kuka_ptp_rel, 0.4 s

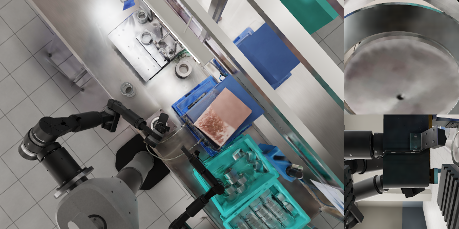R joints -86 88 86 -95 92 87 9, 414 -37 245, -3 100 1, 0 1 -100, 48. L joints -115 -97 153 -107 -23 127 -14, 392 144 136, -3 8 -100, -87 -49 -1, 76. Camera 447 102 1491, 3 3 -100, 77 -64 0

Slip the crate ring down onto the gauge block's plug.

R: GRIP(47.5)
L: PTP_REL {A1 -0.24, A2 -0.31, A3 -0.21, A4 -0.28, A5 -0.24, A6 0.69, A7 -0.17}
L: GRIP(80.0)
